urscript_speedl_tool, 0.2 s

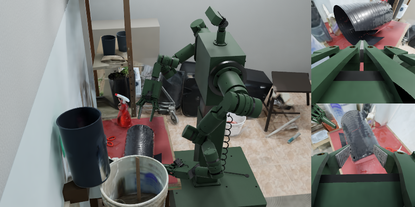R -58 1101 1463, -23 75 -63, -94 -1 34, 60. L 37 1203 1200, -65 47 59, 68 1 73, 0. Camera 1279, 0 56 83, 100 0 0

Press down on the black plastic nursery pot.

speedl(in_tool([-0.003, -0.003, 0.003, 0.00, 0.00, 0.00]), a=5) # right
rq_move(71) # right
speedl(in_tool([0.004, 0.018, 0.020, 0.09, 0.69, -0.08]), a=5) # left
rq_move(255) # left
